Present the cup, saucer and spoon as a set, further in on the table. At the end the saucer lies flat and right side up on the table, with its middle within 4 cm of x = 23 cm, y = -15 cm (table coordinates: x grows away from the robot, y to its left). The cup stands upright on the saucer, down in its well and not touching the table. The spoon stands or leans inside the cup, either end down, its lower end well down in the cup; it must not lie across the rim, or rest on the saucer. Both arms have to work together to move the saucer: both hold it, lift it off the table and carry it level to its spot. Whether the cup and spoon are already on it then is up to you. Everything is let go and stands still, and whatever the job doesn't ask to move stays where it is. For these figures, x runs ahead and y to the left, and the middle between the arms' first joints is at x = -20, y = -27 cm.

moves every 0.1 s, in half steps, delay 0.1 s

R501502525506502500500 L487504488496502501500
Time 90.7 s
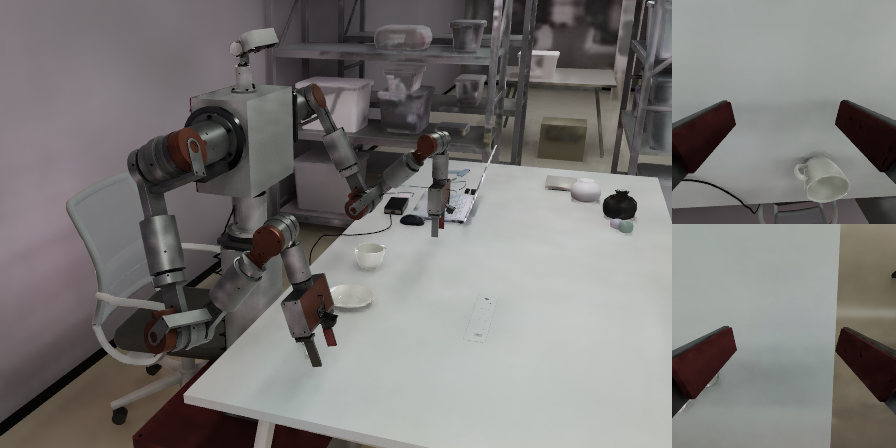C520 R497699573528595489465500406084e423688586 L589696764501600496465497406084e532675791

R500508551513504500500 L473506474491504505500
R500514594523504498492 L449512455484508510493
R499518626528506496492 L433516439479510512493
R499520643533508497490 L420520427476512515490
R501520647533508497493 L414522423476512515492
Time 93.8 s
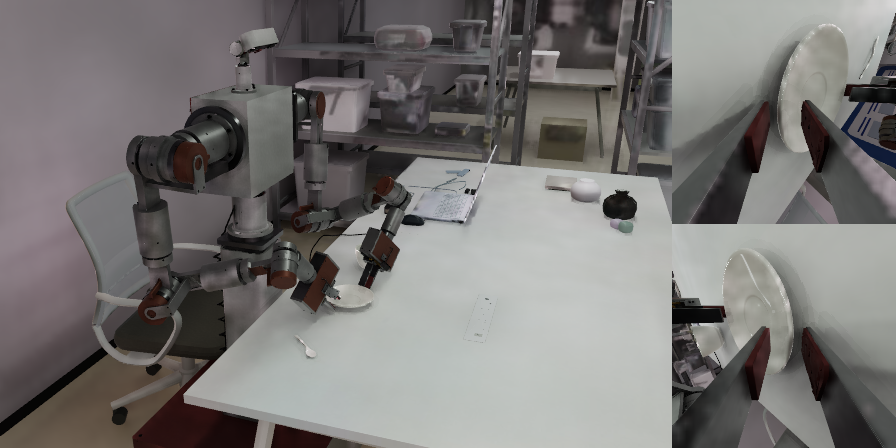C520 R503720680541574552455567441025e394690641 L524720706459575448454434441025e492692788

R503508503500500500483e504508475 L497510497501500502483e521500533
R496510495500500500483e497510467 L505512509500500500483
R495508493500500500486 L504504505500500500486
R499502498500500500491 L501500502500500500489
R500500500500500500492 L500500500500500500490
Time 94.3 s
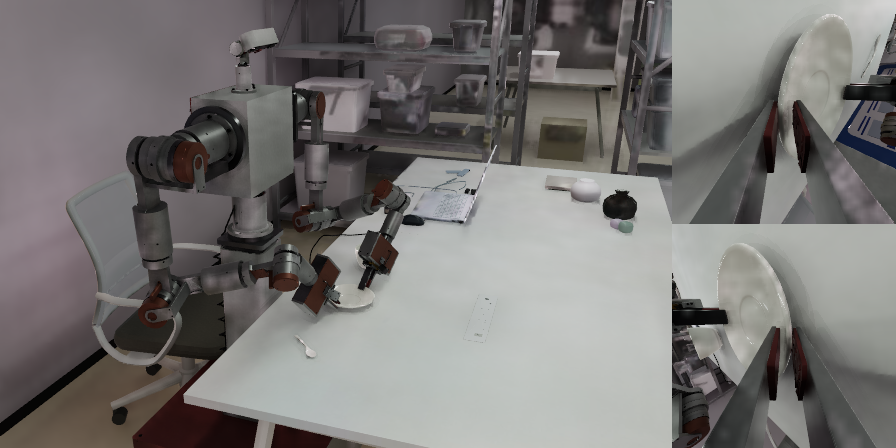C520 R503722680542574552455567441009e396691639 L524722705458574447453433442011e495692791

R500500500500500500492 L500502500500500500490
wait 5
R509474501 L509474501
R516450503 L518450502
R543450506 L542450504
R563460509e585506488 L564460506
R585476511e599504479 L587478511e583474510
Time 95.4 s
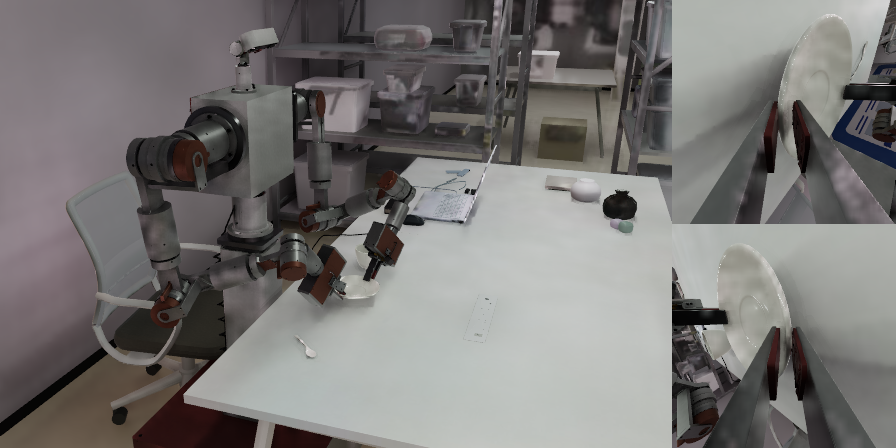C520 R511713681542574552454567442009e406691639 L531713707458574447453433442011e503690789

R598492513 L598492513e586468515
R604496515 L604498515
R603498513 L603500513
R583512510e576492470 L583512510
R563524509e555496459 L564526506
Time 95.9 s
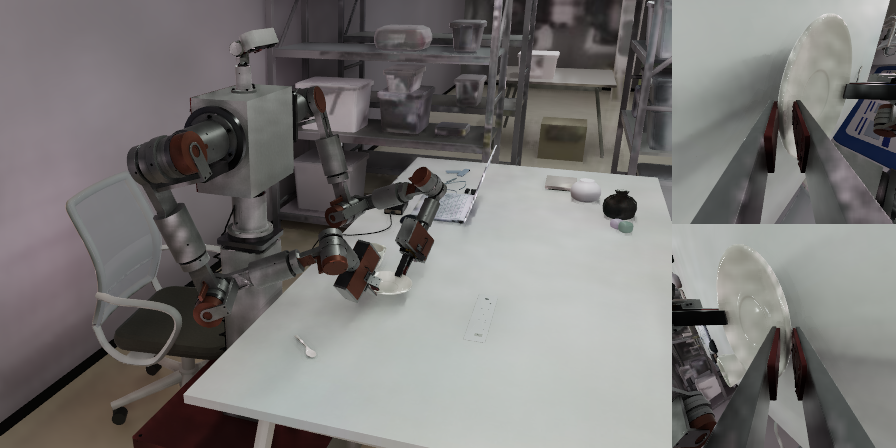C520 R536714684542574552454567442009e428689637 L556713710458574448453433443011e520683791

R537536503 L538536505
R522540503 L523540504
R509530501 L509530501
R503516501e503504473 L502518499
R500508500e506504475 L500508500
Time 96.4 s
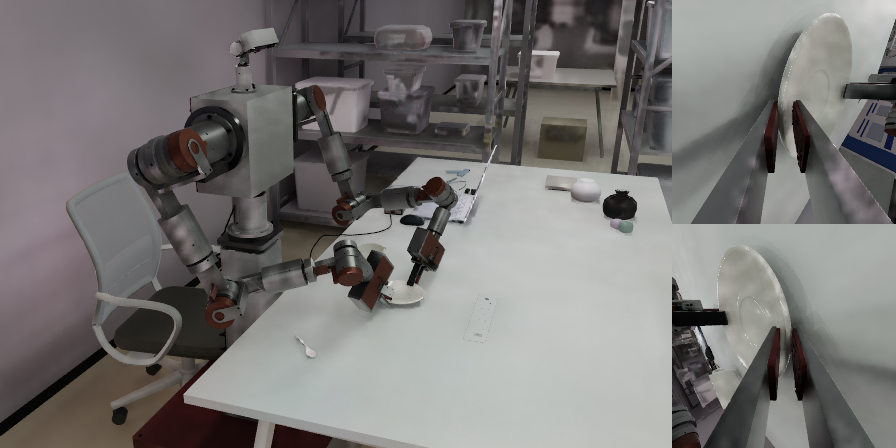C520 R541722685542574552454567442009e433689632 L562721711458574448453433443011e525680791

hold
hold
hold
R500500500500500500514 L500500500501498502514
hold
R500500500500500500496 L500500500499502498495
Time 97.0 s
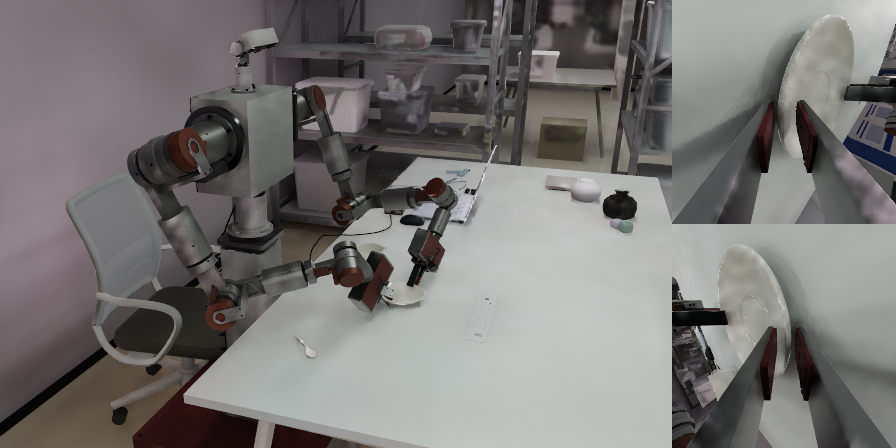C520 R542722685542574552455567442022e433690629 L562722711458574447455433441023e525680791

R500500500500500500490 L500500500499502498489
L500498500500500500495
hold
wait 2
R496490495 L504490505500500500504
R492480490 L508480510
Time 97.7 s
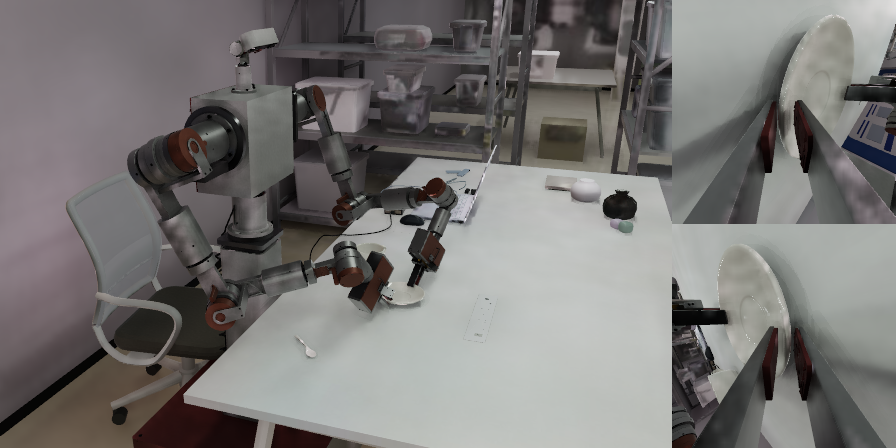C520 R541721685542574552455567441013e433690629 L562721711458574448454433442015e525680792

R488468485500500500513 L512468515500500500511
R487462481500500500513e507502472 L515458518500500500509
R475464473497504503510e499504468 L496456531512500498507
R463470462491506505506 L477458542521502494500
R435486445481514511505 L442464557540504487500
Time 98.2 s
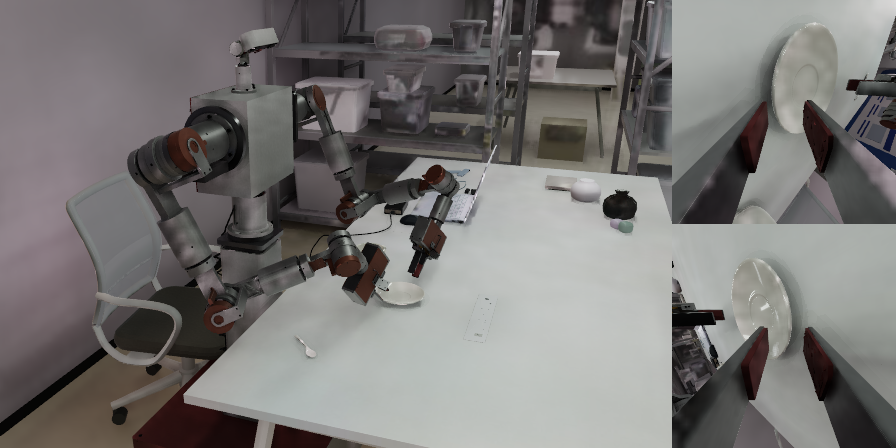C520 R536712679542576550452565441031e432691624 L562711718460579453453439437030e527679792

R414500427472522517500 L414468574556504484500
R403506421468524518500 L407472577558506485500
R398506418467524521500 L412476573558506485500
R398506418467526521506 L408484574558506483514
R398506418467526521506 L403490578558506483514
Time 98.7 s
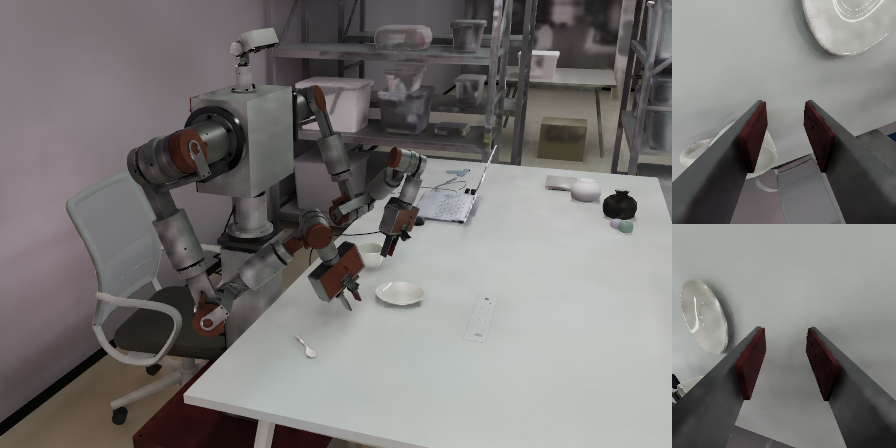C520 R510713658534592517429537440037e425693622 L538704738472596504445487417039e525680790

R396506419467524521505 L421496563547506489511e487508488
R398504418469526520500 L442500545535506491507e512496509
R403504421471526519500 L471500526518504496500
R407504426471522519500 L494500507
R431502446477516513505 Le531484521
